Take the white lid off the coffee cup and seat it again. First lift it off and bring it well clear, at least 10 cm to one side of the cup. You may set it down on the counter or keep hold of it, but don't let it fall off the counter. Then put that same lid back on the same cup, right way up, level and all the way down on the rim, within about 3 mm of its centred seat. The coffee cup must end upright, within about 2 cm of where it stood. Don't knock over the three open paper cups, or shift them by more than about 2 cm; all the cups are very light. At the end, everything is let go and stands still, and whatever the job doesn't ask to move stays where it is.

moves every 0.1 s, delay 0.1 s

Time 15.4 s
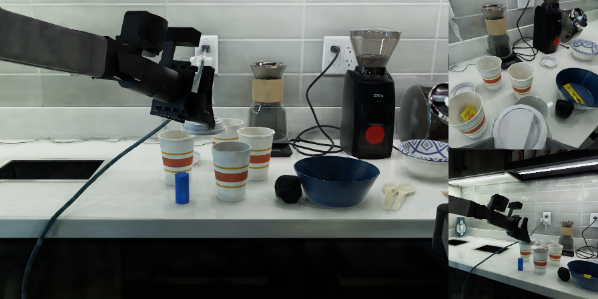C517 R492555462553537576582500443067

R514515502
R513516501
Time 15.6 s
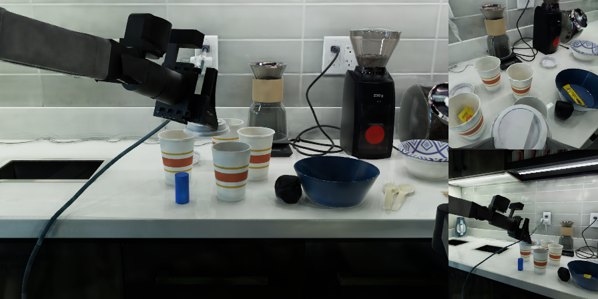C517 R493555462554537576582500442067

R513516501
R511516501
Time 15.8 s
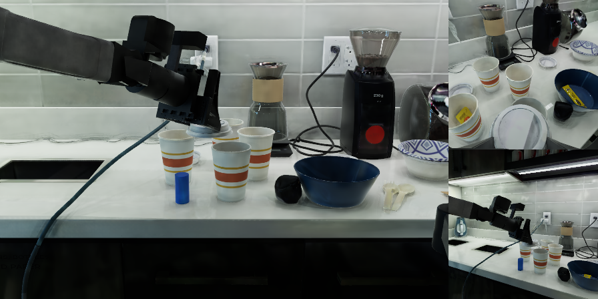C517 R494556462554536576582500442067

R509514501
R507512500
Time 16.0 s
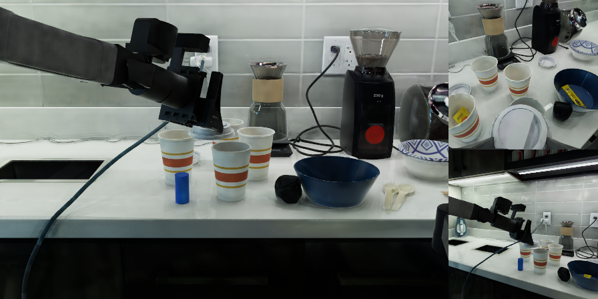C517 R495557462554536576582500442067

R506511500
R506511500
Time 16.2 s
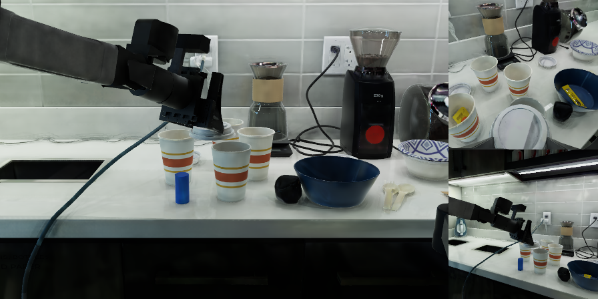C517 R495557463553536576582500443067

R506511500
R505510500
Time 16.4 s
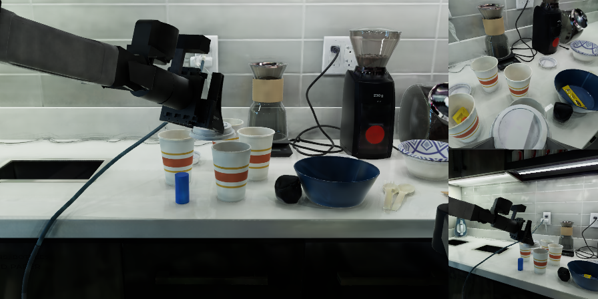C517 R496557463553536577582500443067

R503507500
R500502500
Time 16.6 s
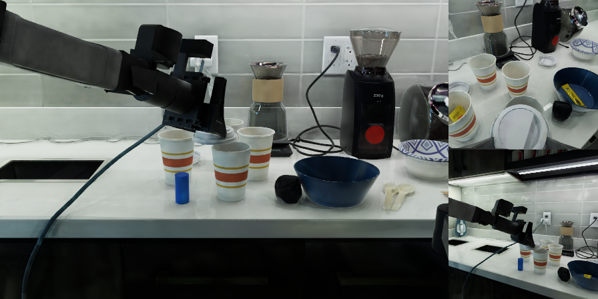C517 R497560462553537576582499443067

hold
R500497501
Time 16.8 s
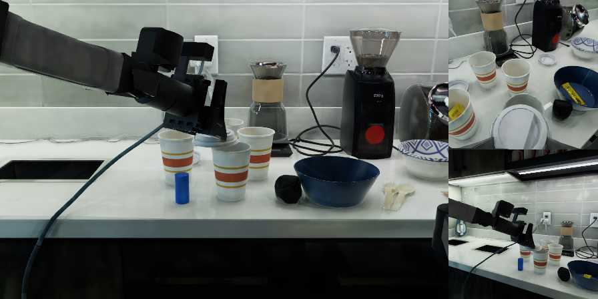C517 R497560462553537576583499444067

R500498500
hold
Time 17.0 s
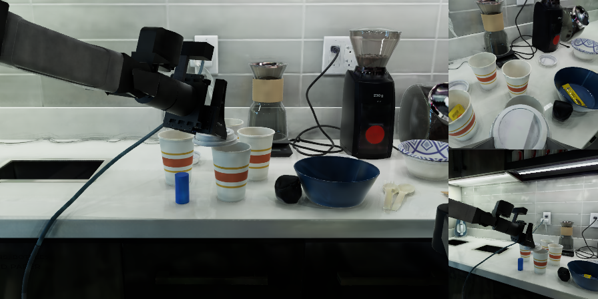C517 R497560463553537577583499444067

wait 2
R504498505
R509497510
R513497515
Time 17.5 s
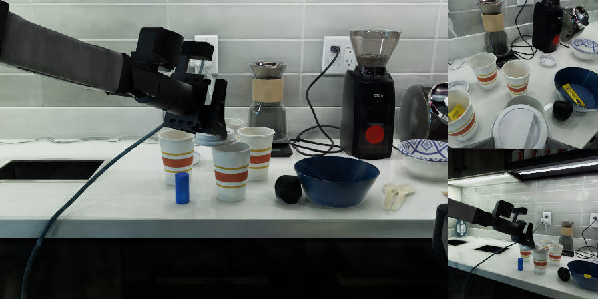C517 R497560463553537577583499444067

R515497517
R512498513
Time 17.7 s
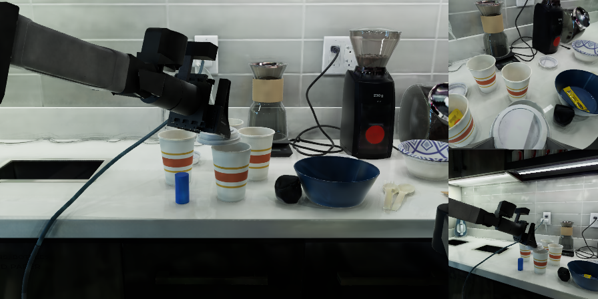C517 R500560467553536577583499444067

R510500509
R508502507
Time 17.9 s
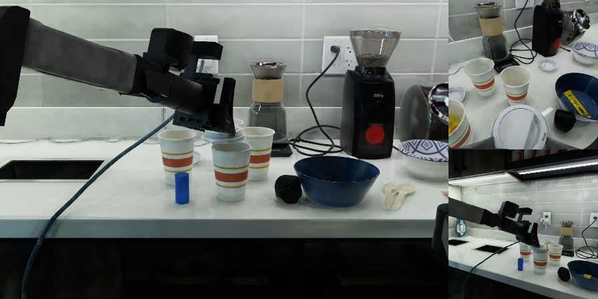C517 R502560469553535577583499444067

R507502506
R507503506
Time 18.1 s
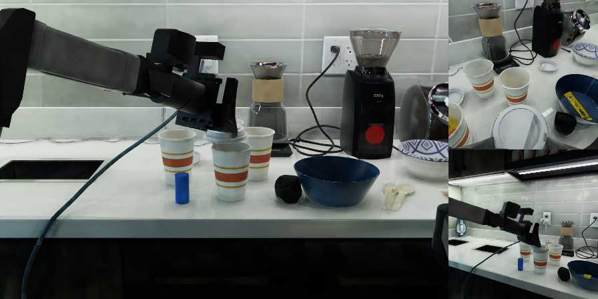C517 R502560469553535577583499444067

R506504506
R506505505
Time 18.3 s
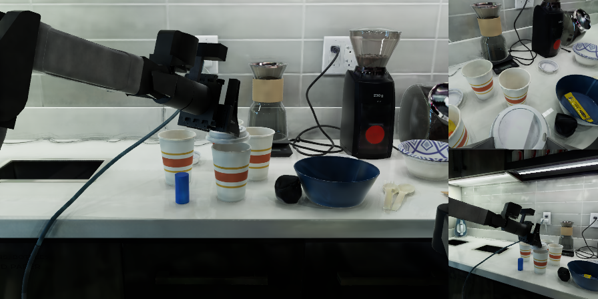C517 R503561470553535577583499444067

R505505504
R504503502
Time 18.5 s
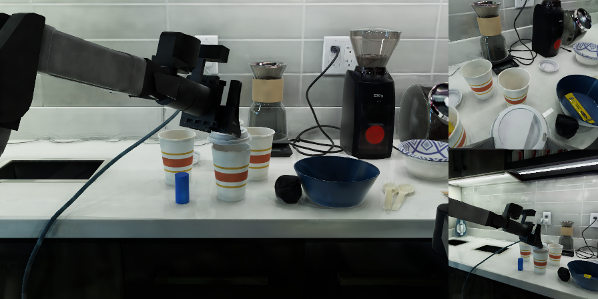C517 R504562471553536577583499444067

R503500502
R502497501
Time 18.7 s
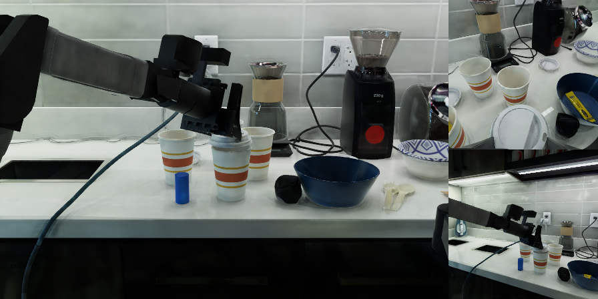C517 R504563471553536577583499444067

R502496501
R502497501
R502497501
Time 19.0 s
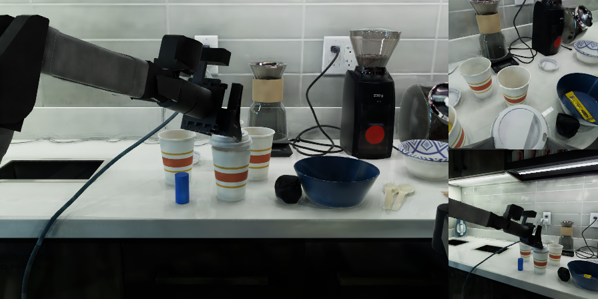C517 R504563472553536577583499444067

R501498500
hold
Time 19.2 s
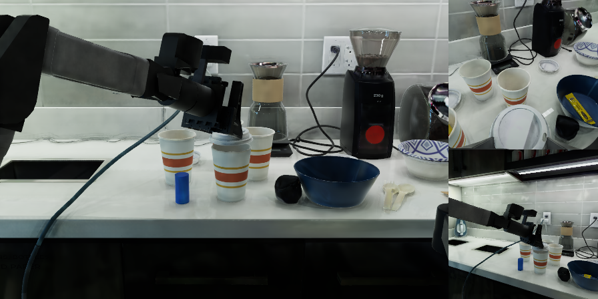C517 R505562472553535577583499444067

R500503499
R499503499
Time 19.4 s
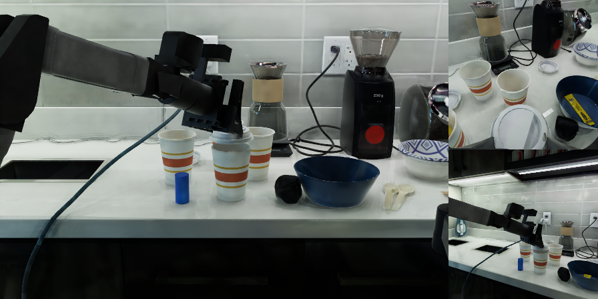C517 R505562472553536577583499444067

hold
hold
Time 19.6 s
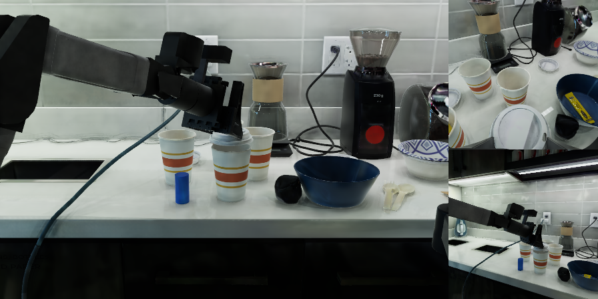C517 R505562472553537577583499444067

hold
hold
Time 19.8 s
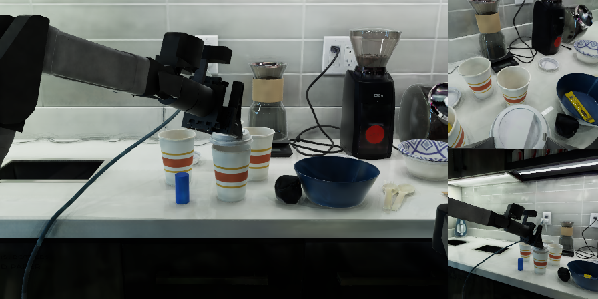C517 R505562472553537576583499444067

R501502501
R501506501
R501509501
R500511501
R500513501
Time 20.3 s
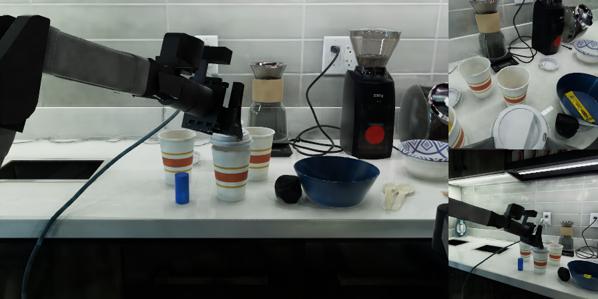C517 R505563472553537576583499444067

R500514501
R500513501
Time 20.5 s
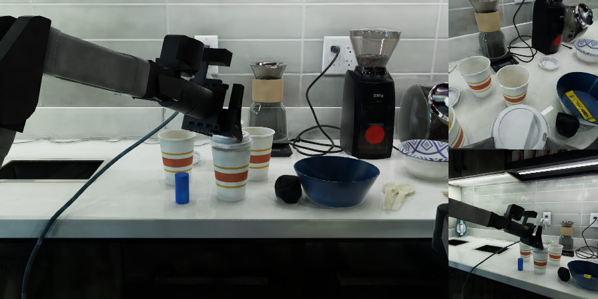C517 R505564472553537576583499444067

R501511501
R501509501
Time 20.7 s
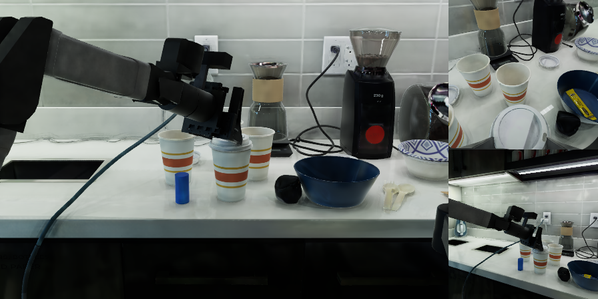C517 R505565472553538576583499444067

R501507501
R500507501501500500514
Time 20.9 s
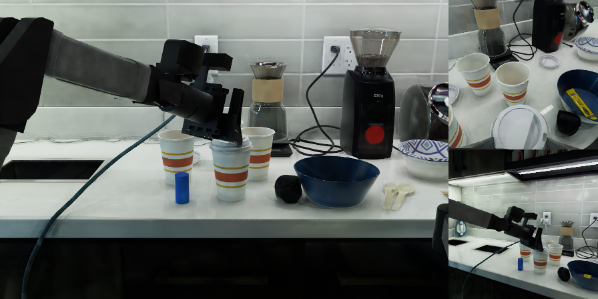C517 R505566472553538576583499444067

R500506501501500500507
R500506501501500500506
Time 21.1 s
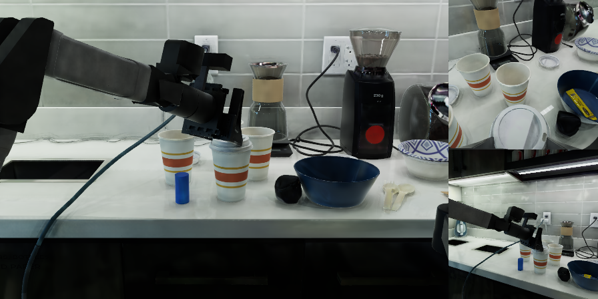C517 R505566472553537576583499444071

R500506500
R500504500
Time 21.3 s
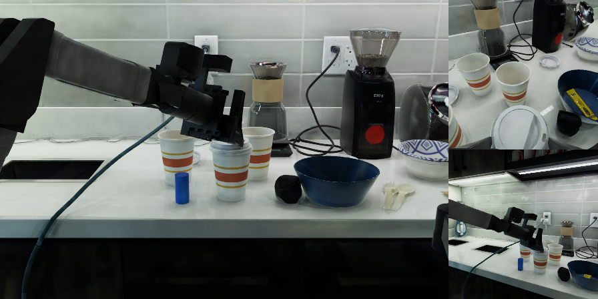C517 R505567472553537576583499444074

hold
R501495500
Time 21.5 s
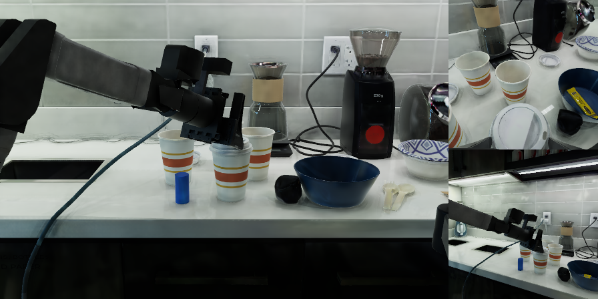C517 R505567472553537577583499444074

R500493500
R500493500
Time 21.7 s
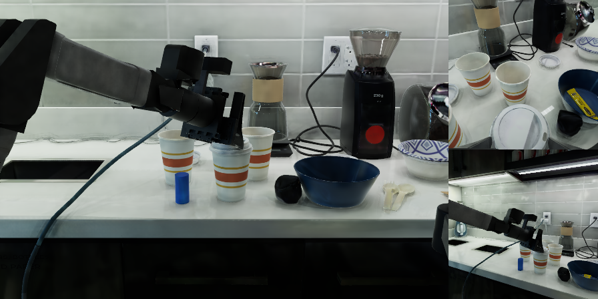C517 R505567472553537577583499444074

R500493500
R500493500
R500493500
R500493500
R500494500
R500495500
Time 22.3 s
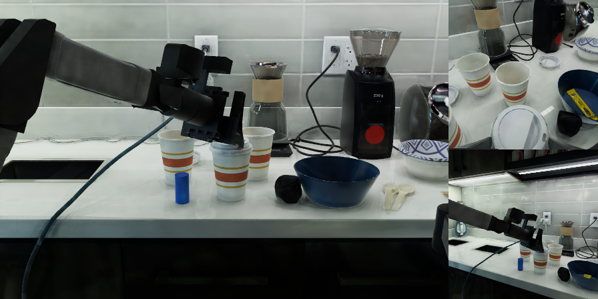C517 R505566472553536577583499444074

R499498499
hold
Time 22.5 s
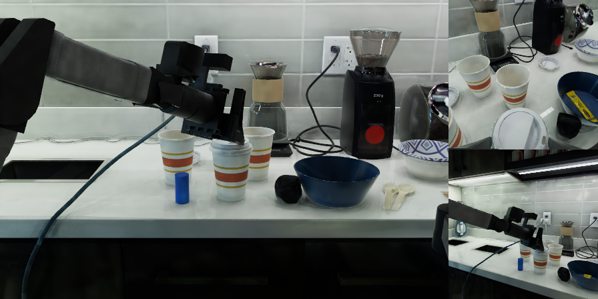C517 R505565472553536577583499444074

R499501499
hold
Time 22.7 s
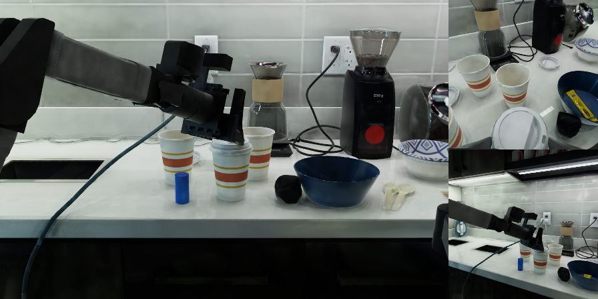C517 R505566472553537577583499444074

hold
hold
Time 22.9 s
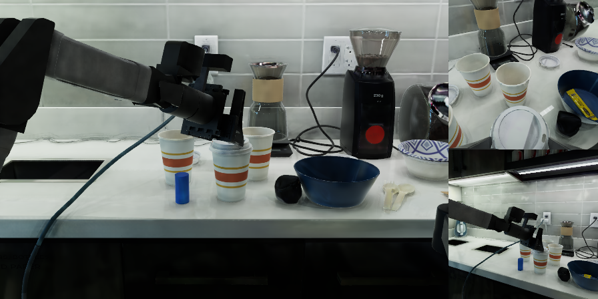C517 R505566472553537577583499444074

hold
R500492500
R500485500
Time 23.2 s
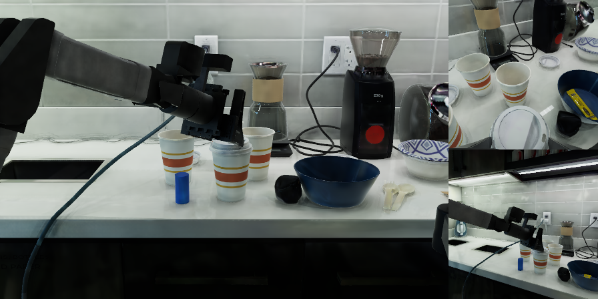C517 R505566472553537576583499444074

R499475498
R497469496
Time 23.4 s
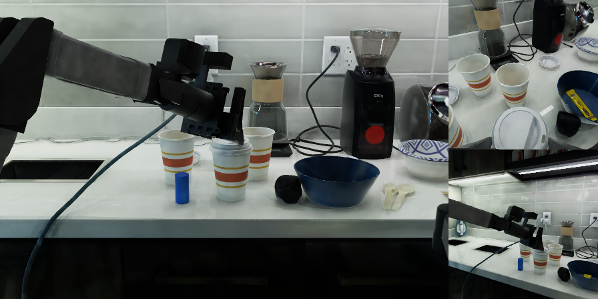C517 R505563472553537577583499444074

R492469488
R487468481
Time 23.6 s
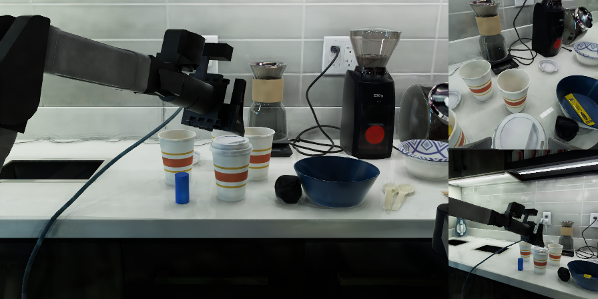C517 R505561472553537577583499444074

R482466473
R479460469
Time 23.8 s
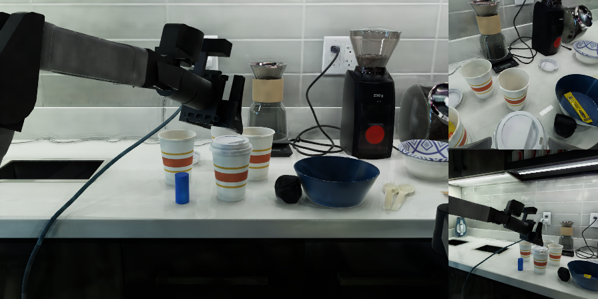C517 R504558470552538576583499444074

R483468475
R489482484
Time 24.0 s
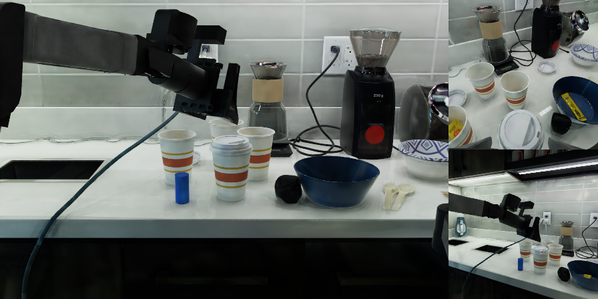C517 R501552466553537577583499444074

R494497492
R496508494497500502500
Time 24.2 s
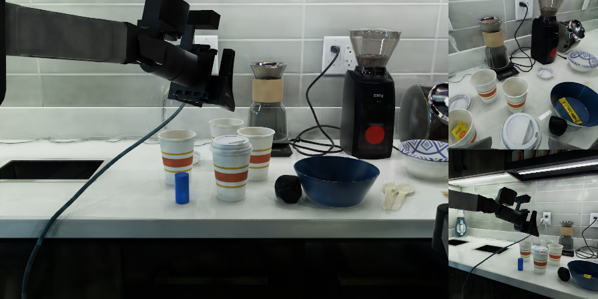C517 R500547465553534577583499444074

R497509495497500501500
R497507495
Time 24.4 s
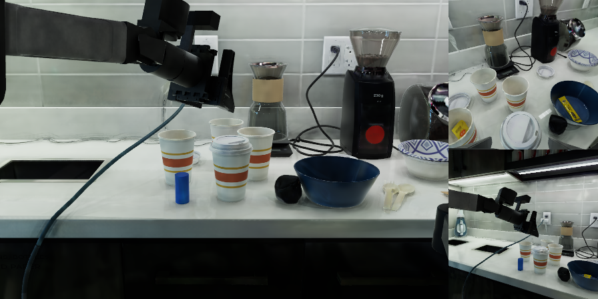C517 R500547464553535577583499444074

R498505496
R498500497
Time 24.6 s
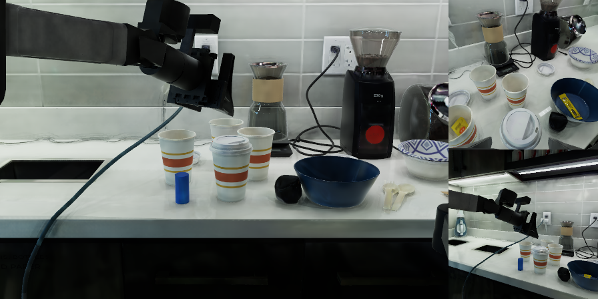C517 R499550464553537576583499444074

R499495498
R500493499
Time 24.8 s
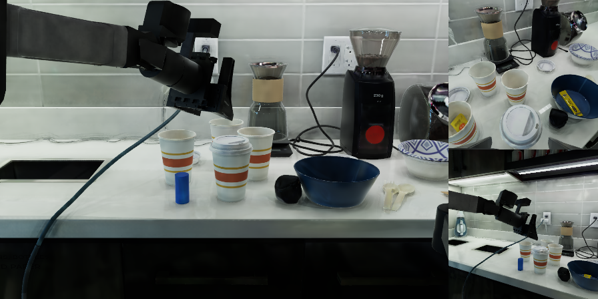C517 R499551464552538576583499444074

R500493499
R500493499
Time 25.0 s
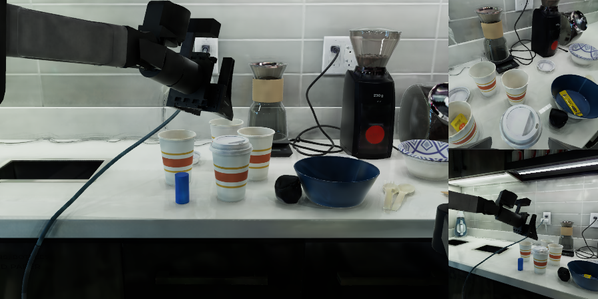C517 R499551464552538576583499444074

R500494500
R500496500
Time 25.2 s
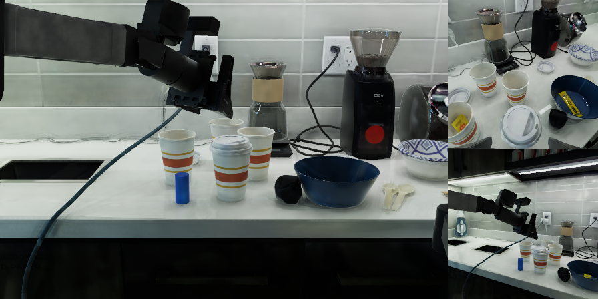C517 R499550463552538576583499444074

hold
hold
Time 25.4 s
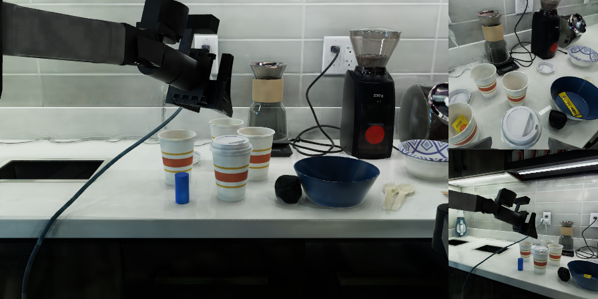C517 R499549463553537576583499444074

hold
hold
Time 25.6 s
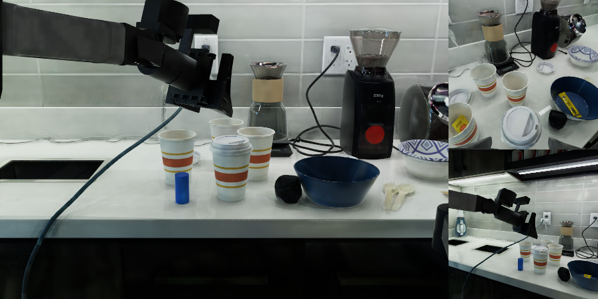C517 R499549463553537576583499444074

hold
hold
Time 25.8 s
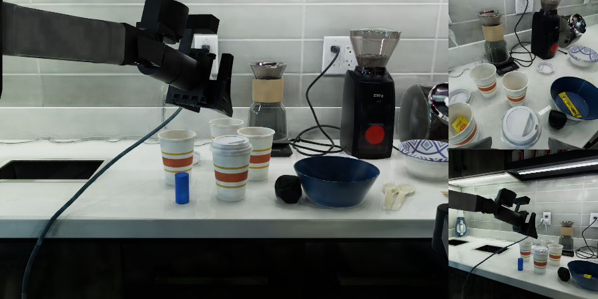C517 R499549463553537576583499444074

hold
hold
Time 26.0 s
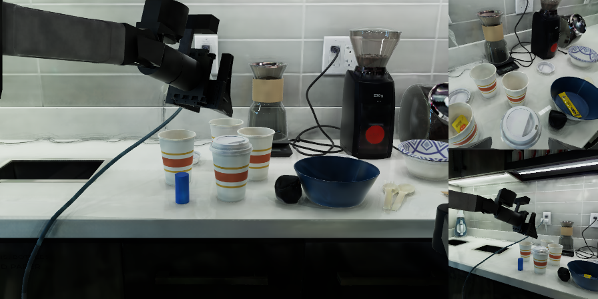C517 R499549463553537576583499444074

hold
hold
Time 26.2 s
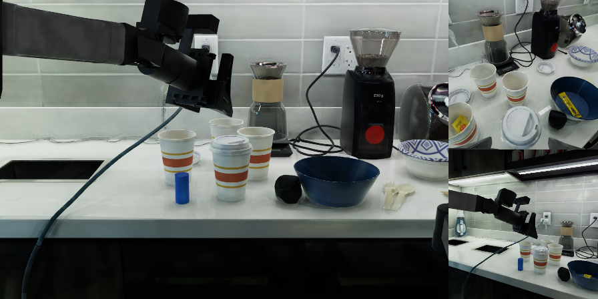C517 R499549463553537576583499444074

hold
hold
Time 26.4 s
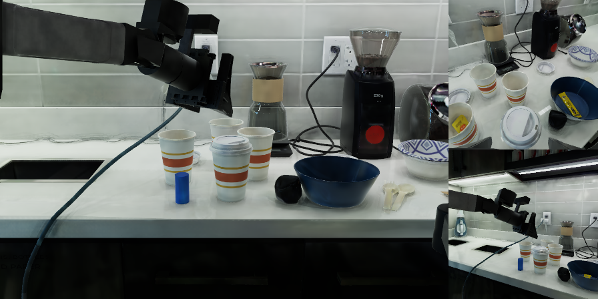C517 R499549463553537576583499444074

hold
hold
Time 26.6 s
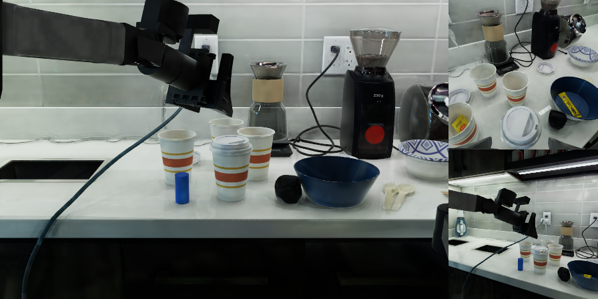C517 R499549463553537576583499444074

done
